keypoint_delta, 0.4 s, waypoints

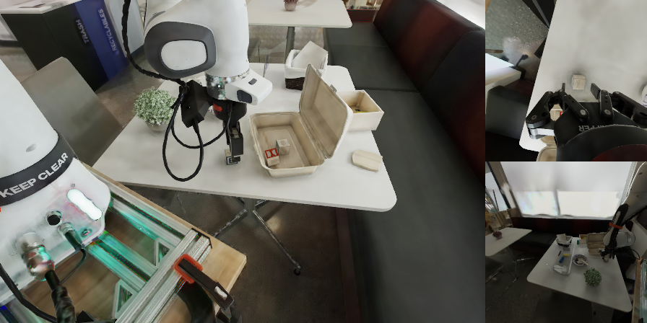R -34 405 454, 1 100 0, -22 0 98, 65. Camera 442, -2 70 71, 100 2 0

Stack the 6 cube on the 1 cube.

R508444501498501502500501494
